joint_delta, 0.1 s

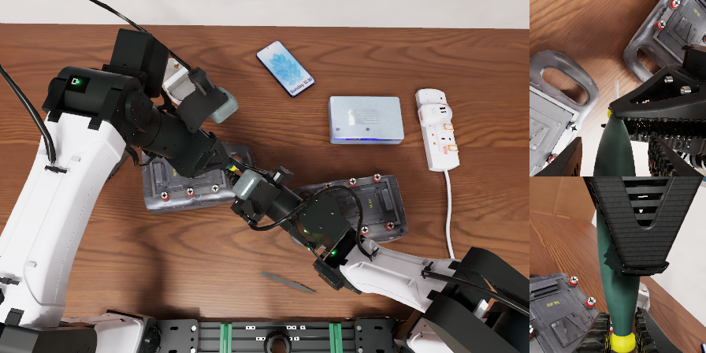R joints 49 93 28 63 -3 -25, 285 80 202, 63 77 -4, 71 -56 42, 13. L joints -13 90 88 -76 31 30, 291 105 245, 7 -53 -84, -71 -62 34, 37. Camera 64 34 792, 33 -1 -94, 0 -100 1

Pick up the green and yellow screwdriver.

R500500500500500500487 L495484469523485480499
